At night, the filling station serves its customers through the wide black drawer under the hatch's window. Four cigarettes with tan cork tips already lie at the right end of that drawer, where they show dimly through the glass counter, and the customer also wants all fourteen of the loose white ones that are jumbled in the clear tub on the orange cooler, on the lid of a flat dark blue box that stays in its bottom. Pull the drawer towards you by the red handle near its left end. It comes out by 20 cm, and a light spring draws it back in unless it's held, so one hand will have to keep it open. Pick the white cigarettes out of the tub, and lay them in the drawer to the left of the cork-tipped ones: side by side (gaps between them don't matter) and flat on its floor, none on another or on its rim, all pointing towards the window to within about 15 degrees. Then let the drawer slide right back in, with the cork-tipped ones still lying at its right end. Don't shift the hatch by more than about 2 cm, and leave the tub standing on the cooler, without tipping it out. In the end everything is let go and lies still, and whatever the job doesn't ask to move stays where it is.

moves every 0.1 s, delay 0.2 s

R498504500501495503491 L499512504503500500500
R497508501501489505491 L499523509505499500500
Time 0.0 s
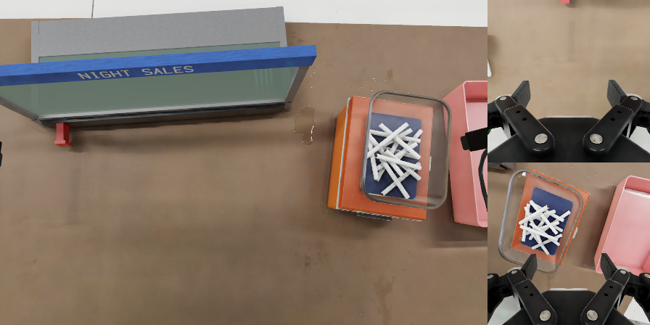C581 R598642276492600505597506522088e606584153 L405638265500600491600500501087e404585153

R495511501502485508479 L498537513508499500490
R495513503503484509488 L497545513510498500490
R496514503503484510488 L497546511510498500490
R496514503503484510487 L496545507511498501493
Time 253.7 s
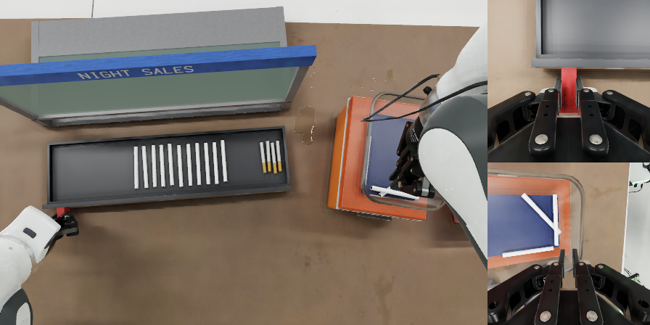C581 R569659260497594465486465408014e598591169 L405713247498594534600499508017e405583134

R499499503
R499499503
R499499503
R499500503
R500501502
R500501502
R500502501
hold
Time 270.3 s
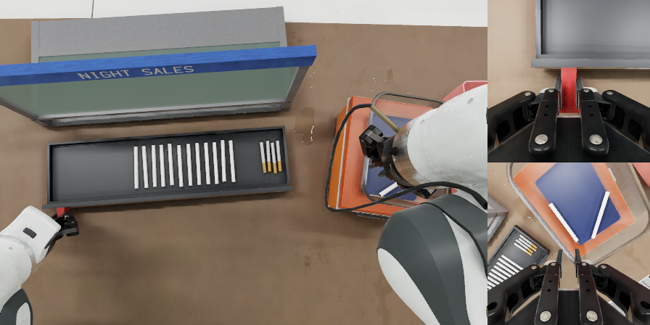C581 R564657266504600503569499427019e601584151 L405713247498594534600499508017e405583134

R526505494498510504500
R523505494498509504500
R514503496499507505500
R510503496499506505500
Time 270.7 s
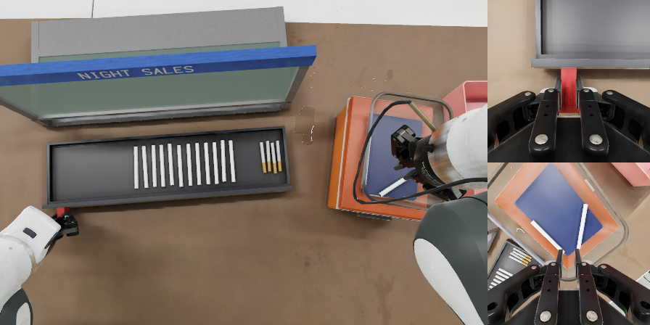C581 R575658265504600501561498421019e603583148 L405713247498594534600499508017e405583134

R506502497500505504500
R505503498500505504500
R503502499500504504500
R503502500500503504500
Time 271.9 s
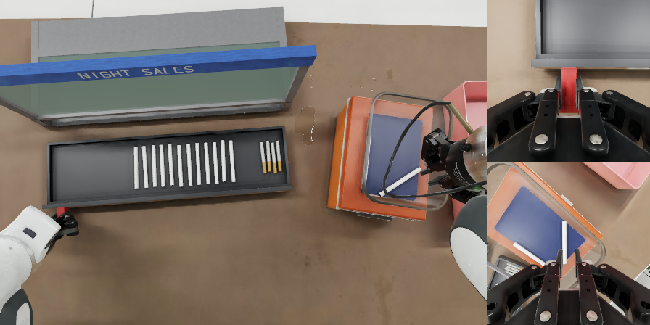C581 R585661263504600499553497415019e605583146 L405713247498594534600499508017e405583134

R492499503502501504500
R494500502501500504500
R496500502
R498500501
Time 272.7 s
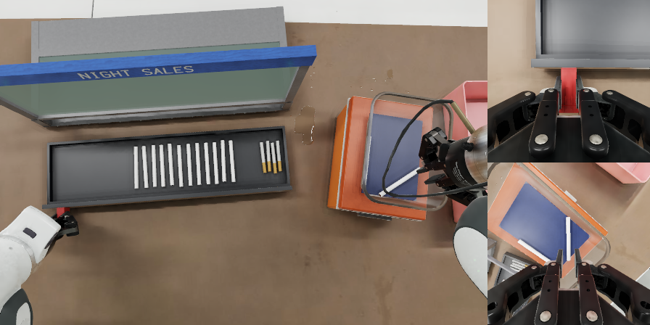C581 R583660263500600500552500415019e605583146 L405713247498594534600499508017e405583134

hold
hold
hold
hold
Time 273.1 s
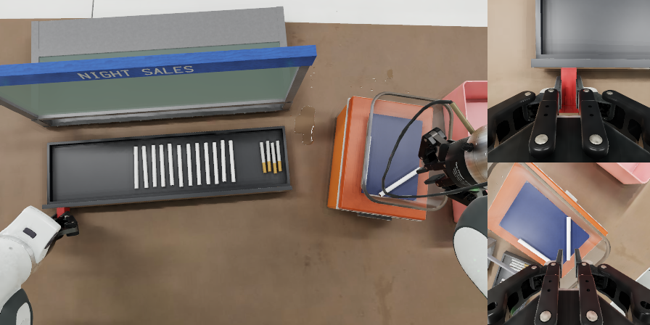C581 R583660264500600500553500415019e605583146 L405713247498594534600499508017e405583134

hold
R500514500
R500528500
R500539500
R500541500
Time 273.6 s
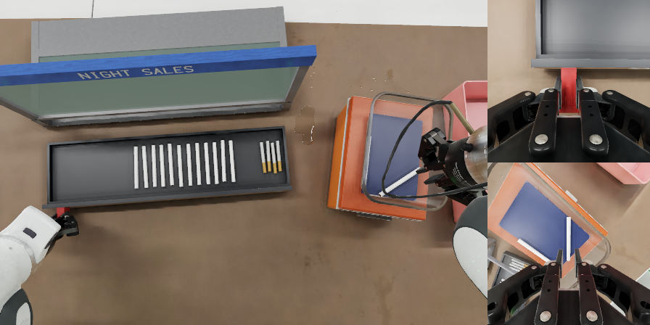C581 R583662264500600500553501415019e605583146 L405713247498594534600499508017e405583134

R500537501
R499531503
R499520504
R499517505
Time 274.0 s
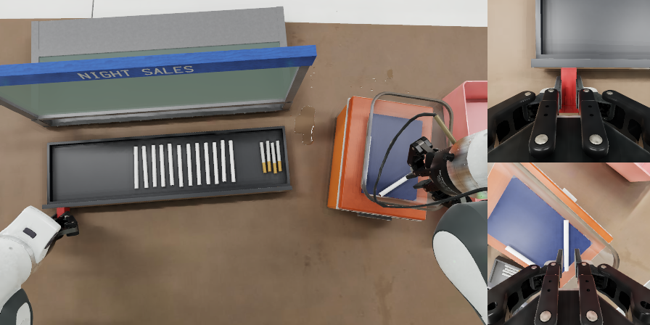C581 R583673262500600501553501415019e605583146 L405713247498594534600499508017e405583134

R498516506
R498516507
R498515507
R498514507
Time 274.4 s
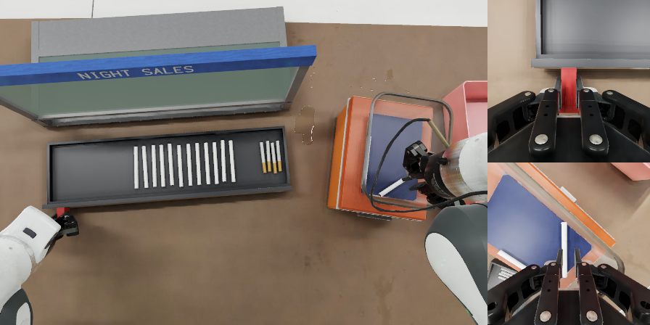C581 R583677262500600501553501415019e605583146 L405713247498594534600499508017e405583134

R498514507
R498515506
R498513506
R498511506
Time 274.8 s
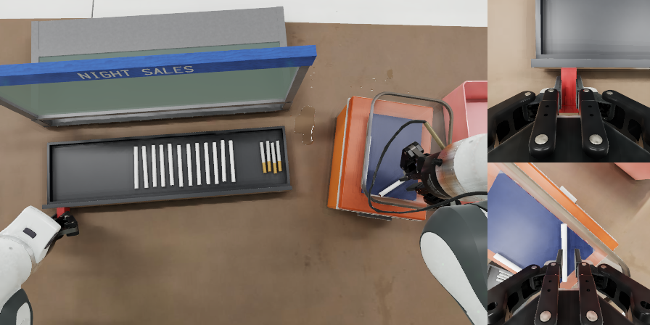C581 R583680262500600501553501415019e605583147 L405713247498594534600499508017e405583134

R498508507
R498506507
R498506507
R498507507
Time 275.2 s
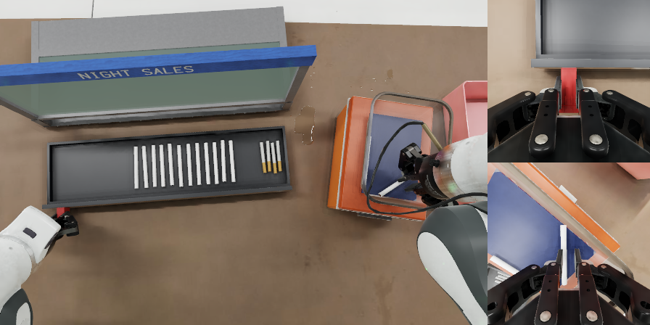C581 R583680262500600501553501415019e605583147 L405713247498594534600499508017e405583134

R498506506
R499505505
R499502505
R499501504500500500481
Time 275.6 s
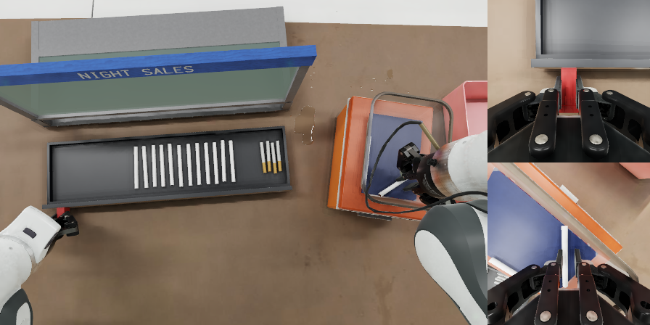C581 R583682263500600500553500415019e604583148 L405713247498594534600499508017e405583134

R499501502500500500481
R500501500500500500481
R500501499500500499493
R500501499500500499493
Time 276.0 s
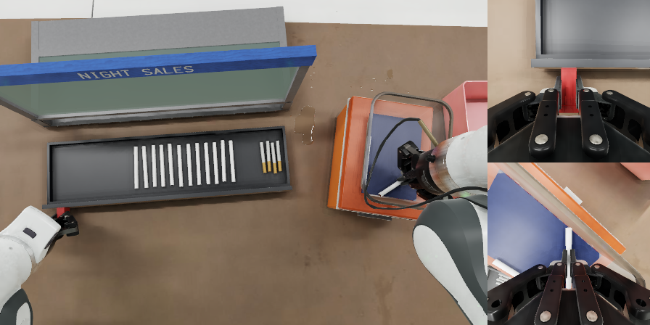C581 R583682264500600501553501415007e604584149 L405713247498594534600499508017e405583134

R500501499500500499493
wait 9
R501489499
R501478499
R501456499499499500493
R501435500500497500493
R487427504501491500493
R472428506501484500493
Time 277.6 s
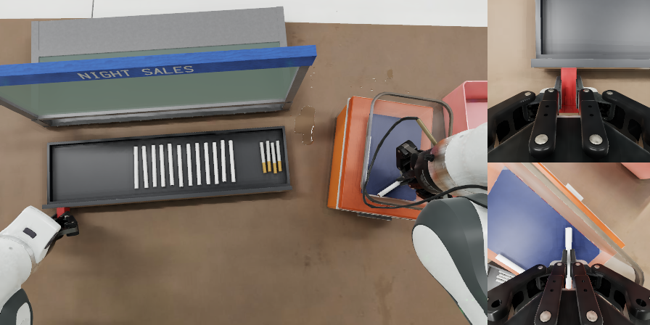C581 R581674264500600499555499416007e604584149 L405713247498594534600499508017e405583134

R461448506501480500493
R456468508501479500493
R459485510500481500493
R460495514499483500493
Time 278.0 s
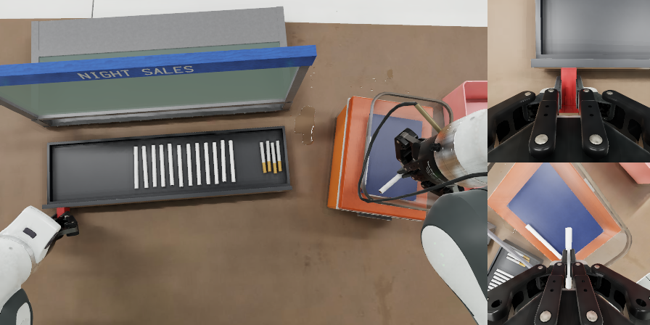C581 R571661265500600501567501426007e602584150 L405713247498594534600499508017e405583134

R460496516499485500493
R458495517500486500493
R470491513500490500493
R470490512500491499493
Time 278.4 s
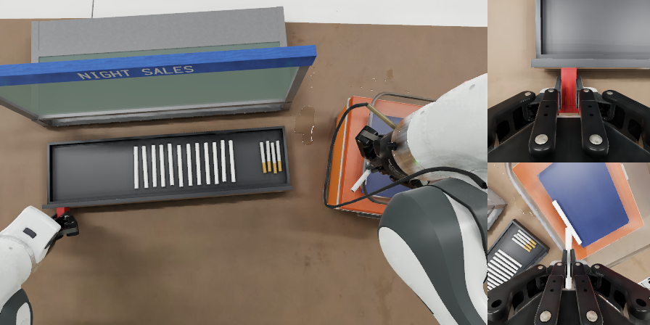C581 R557663269499600500577501436007e599586156 L405713247498594534600499508017e405583134

R469489512500491499493
R463489514501490499493
R472490512501491499493
R470491513501491498493
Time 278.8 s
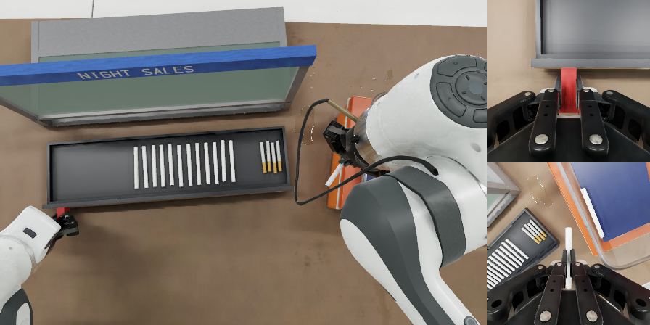C581 R544664271499600500582501443007e595589163 L405713247498594534600499508017e405583134

R469492514500490498493
R463491516501489499493
R471491514501491499493
R470495515501489499493
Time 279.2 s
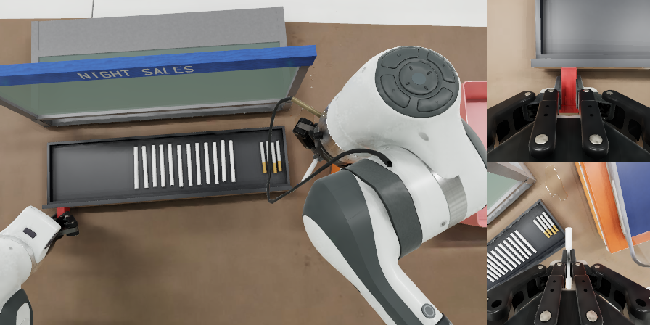C581 R535665274499600499586501450007e592591168 L405713247498594534600499508017e405583134

R469498515501487498493
R464500516501485498493
R472498513501488498493
R473504513501487499493
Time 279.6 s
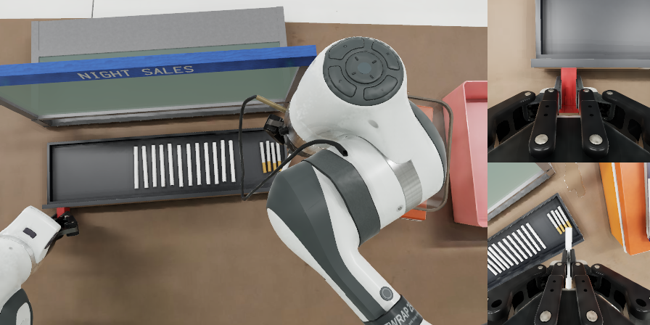C581 R524667276499600499591501459007e587596174 L405713247498594534600499508017e405583134

R474509514501486499493
R472513514501483499493
R478508513502487499493
R480513513502487499493
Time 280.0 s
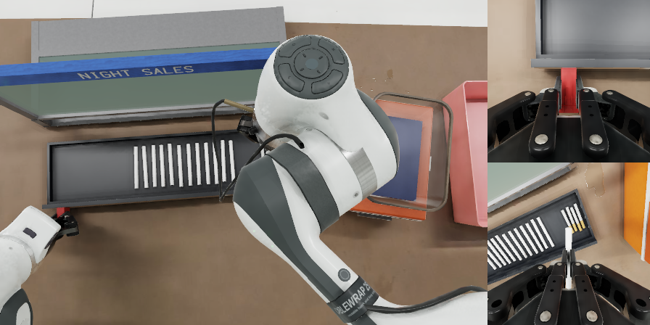C581 R515673279499600498596501471007e583602180 L405713247498594534600499508017e405583134

R482518513503486499493
R481524513503484499493
R486517511503487499493
R488520510503488500493
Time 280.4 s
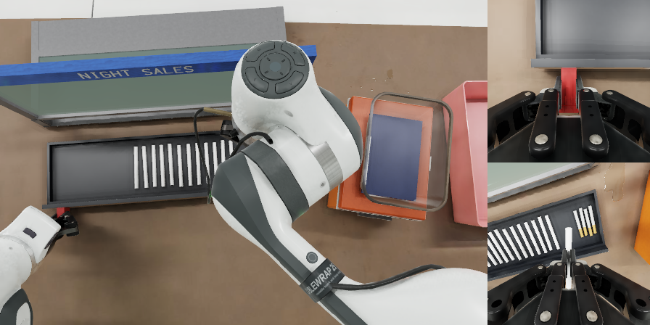C581 R508684280500600497599500484007e579607185 L405713247498594534600499508017e405583134

R491522510503487500493
R492528510503486500493
R495520508503489499493
R497524506503489499493
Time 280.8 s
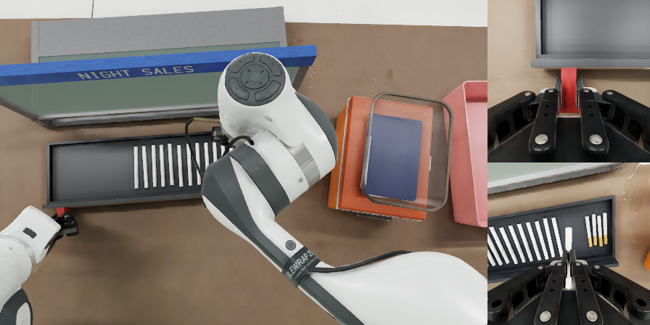C581 R504695282499600497600501495007e576612188 L405713247498594534600499508017e405583134

R499525504503489499493
R501523503503490499493
R502522502503492499493
R503518502503495499493
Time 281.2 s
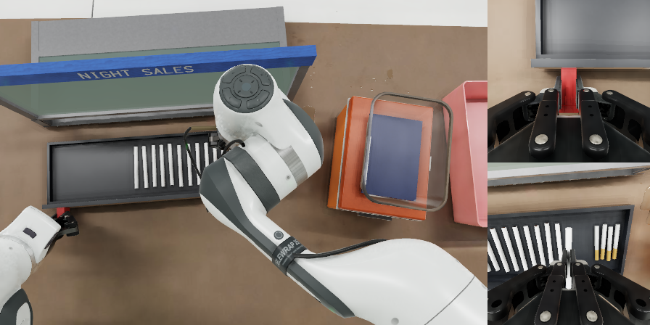C581 R503706282499600497600501503007e575615191 L405713247498594534600499508017e405583134

R504513502503496499493
R504505502503497499493
R505501502503497499493
R505499501503498499493
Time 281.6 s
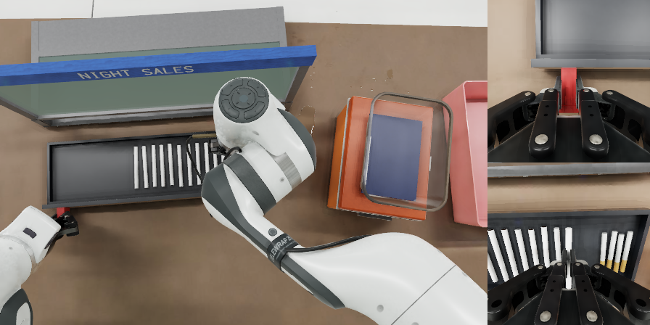C581 R503713282499600497600501505007e575617191 L405713247498594534600499508017e405583134

R505499501503498499493
R505496502503498499493
R505496502503498499493
R505496502503498499493
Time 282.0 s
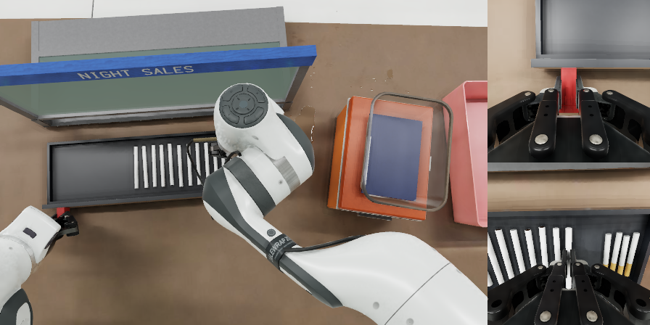C581 R503715281499600497600501506007e575617192 L405713247498594534600499508017e405583134

R505498502503498499493
R505498502503498499493
R505496503503498499493
R505496503503498499493
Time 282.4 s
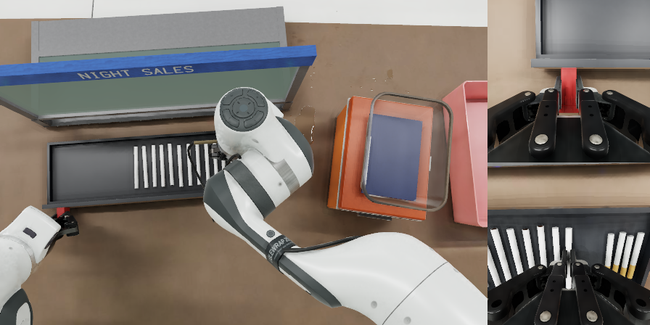C581 R503717280499600497600501506007e575617192 L405713247498594534600499508017e405583134

R505496503503498499493
R505496503503498499493
R506496502503499499493
R506495501
R506495500
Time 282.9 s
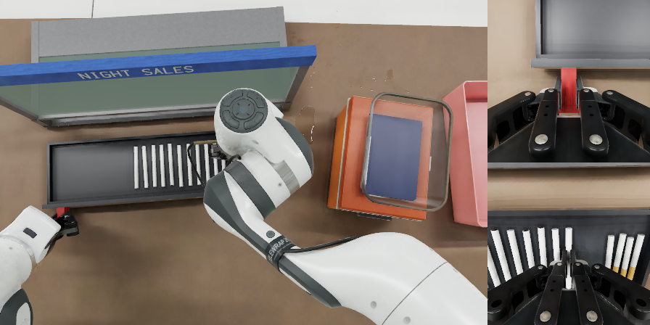C581 R503717281499600499600501507007e575616191 L405713247498594534600499508017e405583134

R506495500
R505495499
R502495499
R499496499
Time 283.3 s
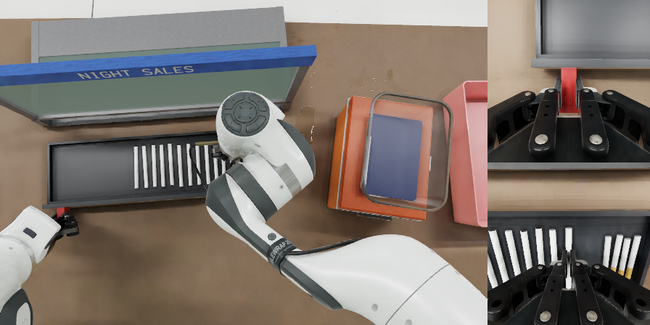C581 R504717281500600500600500507007e575616191 L405713247498594534600499508017e405583134

R498496499
R498497499
hold
hold
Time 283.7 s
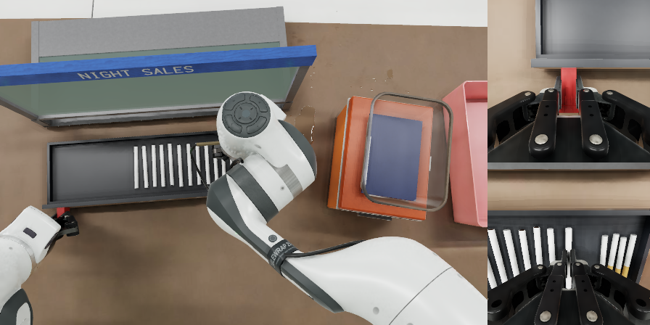C581 R504716281500600501600500507007e575615190 L405713247498594534600499508017e405583134

hold
hold
R500500499499500500514
R500500499499500500507
R499500500499500500507
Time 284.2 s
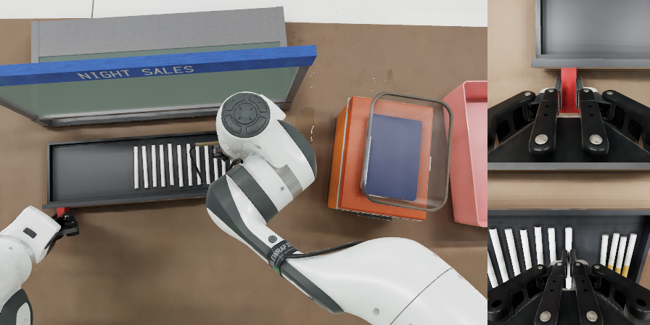C581 R504716281500600500600500507011e575615190 L405713247498594534600499508017e405583134

hold
hold
R498500501
R498500501
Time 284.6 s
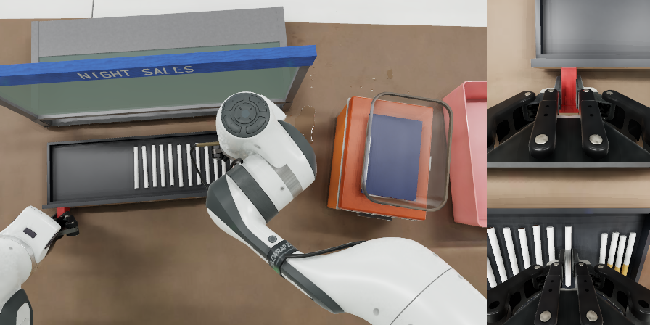C581 R504716281500600500600500507013e575615190 L405713247498594534600499508017e405583134

R498500501
R498500501
R498500501
R498501501
R498502501
R498490500
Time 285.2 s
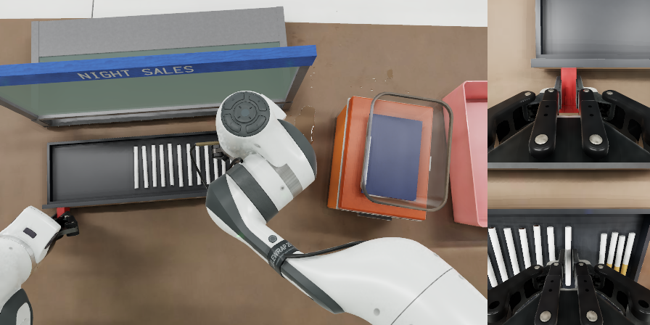C581 R504715281500600500600500507013e575615190 L405713247498594534600499508017e405583134

R498478500
R500465500500493500500
R503457498500485501500
R510446496500478501500
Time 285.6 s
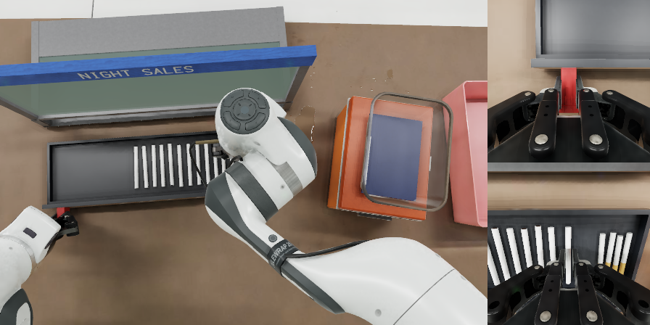C581 R504710282501600500599499511013e576613189 L405713247498594534600499508017e405583134

R518439494499475501500
R527432493499474501500
R533428493499475501500
R535428491499476501495
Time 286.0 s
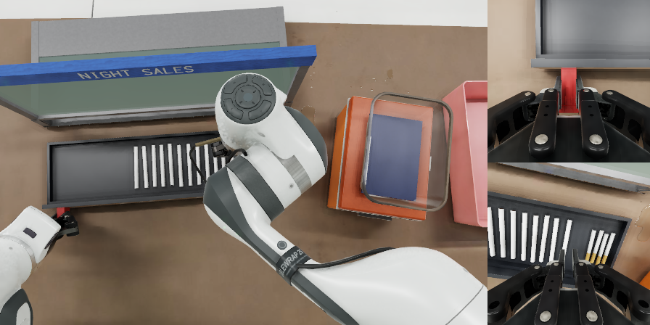C581 R508693281501600500594499535013e579608186 L405713247498594534600499508017e405583134

R535430490499477501495
R534439489499476502494
R534448489499474502500
R538458488499473502500
